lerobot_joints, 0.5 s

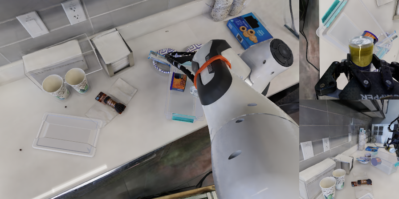R joints -23 -4 -13 -135 25 136 17, 460 -263 191, 29 17 -94, 89 31 33, 59. Camera 159 14 863, 39 -8 -92, -20 -98 0
{"j1.pos": -22.6, "j2.pos": -4.4, "j3.pos": -13.0, "j4.pos": -134.6, "j5.pos": 25.2, "j6.pos": 136.3, "j7.pos": 16.9, "grip.pos": 67}

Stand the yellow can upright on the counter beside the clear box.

{"j1.pos": -29.5, "j2.pos": 10.8, "j3.pos": -18.6, "j4.pos": -118.4, "j5.pos": 47.8, "j6.pos": 123.2, "j7.pos": 12.9, "grip.pos": 21}
